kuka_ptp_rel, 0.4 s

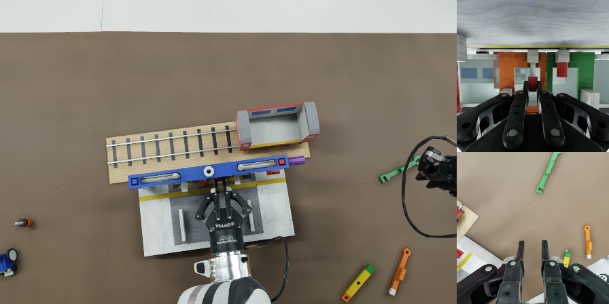R joints 89 -44 -66 -114 -38 92 73, 495 -384 260, -1 0 -100, -64 -77 1, 20. L joints -42 11 -18 -133 105 115 36, 496 25 118, 96 12 -25, -13 99 0, 14. Camera 454 15 873, 15 -1 -99, 0 -100 1

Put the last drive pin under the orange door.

R: GRIP(19.7)
L: PTP_REL {A1 0.11, A2 -0.08, A3 -0.03, A4 -0.05, A5 0.02, A6 0.07, A7 0.04}
L: GRIP(0.1)
